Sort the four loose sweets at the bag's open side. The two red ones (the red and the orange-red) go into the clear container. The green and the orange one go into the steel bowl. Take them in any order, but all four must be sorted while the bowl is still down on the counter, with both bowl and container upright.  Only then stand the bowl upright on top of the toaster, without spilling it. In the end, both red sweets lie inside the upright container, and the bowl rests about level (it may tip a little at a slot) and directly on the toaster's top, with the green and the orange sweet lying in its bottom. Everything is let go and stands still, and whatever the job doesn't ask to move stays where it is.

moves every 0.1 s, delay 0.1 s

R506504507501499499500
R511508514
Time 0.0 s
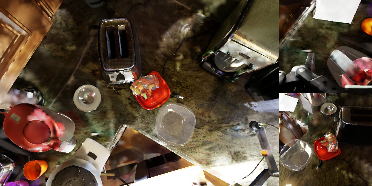C582 R458666211474595484406471481089e529613115

R522517529502497498500
R532523541503495497500
R542531554504494495500
R548537562504493495500
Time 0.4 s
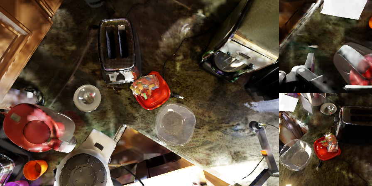C582 R464670218476596485406474478089e528611118

R550541566505492494500
R551544567505491494500
R550546566505491493500
R549547564505491493500
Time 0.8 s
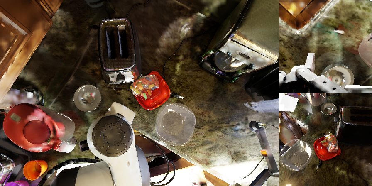C582 R478682236482598489406480471089e524607128

R549549563505491493500
R548550563505491493500
R548552563504491493500
R547553563504491493500
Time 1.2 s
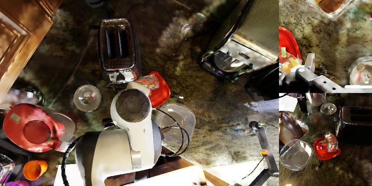C582 R490695251488599492407486465089e521603140

R545552561504491493500
R543551559504491493500
R537545552504492494500
R533539546503492495500
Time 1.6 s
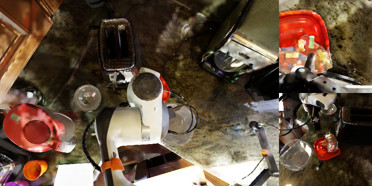C582 R503714269494600496410493457089e517603159

R527530538502494495500
R523522532502495496500
R518515526502495497500
R515511522502496497500
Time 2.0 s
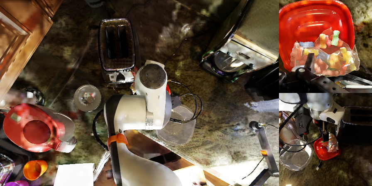C582 R510724277497600498411497454089e514604170

R512505517502497498500
R509501513502497498500
R507499510501498499500
R507497508
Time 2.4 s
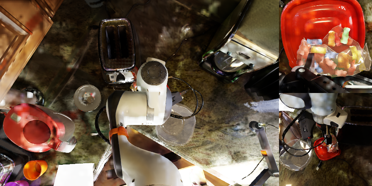C582 R512727281499600499412498452089e513605175

R506497507
R506497506
R506498505
R504499503
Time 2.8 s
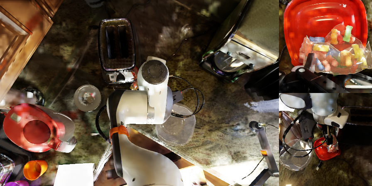C582 R513726282499600499413499451089e513605175

R502500501
hold
hold
hold
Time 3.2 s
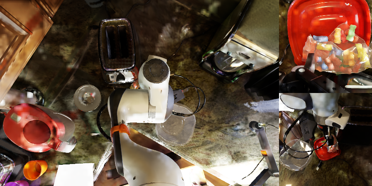C582 R514726283500600500413499451089e513606176

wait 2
R498506495503502500460
R497513491506504501460
R496521487509506502460
R495525482511508503460
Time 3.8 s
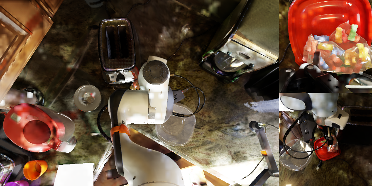C582 R514728283500600502413501451070e513606176

R494525479512509504460
R492523477513510505467
R491521477513510506477
R491519478512510506487
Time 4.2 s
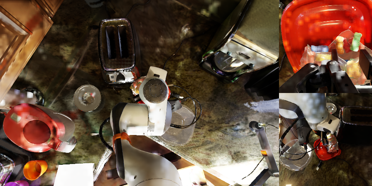C582 R514737281499599513411505455029e513606176

R491517482509508505500
R491516487506506504500
R492513492504504503500
R494511496503502502500
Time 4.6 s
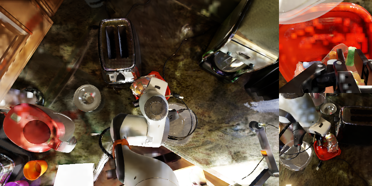C582 R513743277497598520408505461021e513606176

R496508498
R497505498
R497503497
R497501497
